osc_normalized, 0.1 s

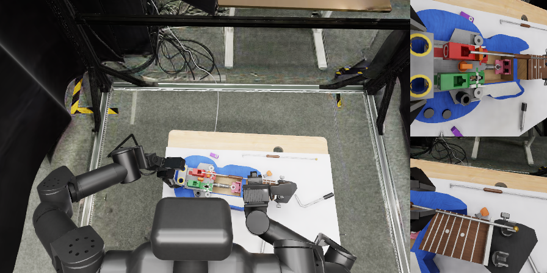R 334 -232 168, 49 -11 -86, -87 -11 -48, 27. L 350 70 124, -7 -60 -79, -99 11 0, 88. Camera 59 -16 1364, 36 -1 -93, 3 -100 2

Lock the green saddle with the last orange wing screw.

[0.070, -0.106, -0.033, -0.016, 0.191, 0.037, 0.18, 0.000, 0.000, 0.000, 0.000, 0.000, 0.000, 0.12]
